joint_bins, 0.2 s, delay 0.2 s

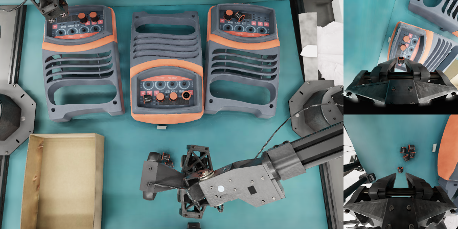R joints 23 18 9 -6 56 36, -164 -59 67, 3 14 -99, 99 -15 1, 31. L joints 54 -3 25 -4 64 32, 269 262 127, 4 -10 -99, -91 -41 1, 19. Camera -128 -12 675, 20 -2 -98, -2 -100 1

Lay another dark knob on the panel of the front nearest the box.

128 132 132 128 119 121 126 128 131 133 128 121 128 22
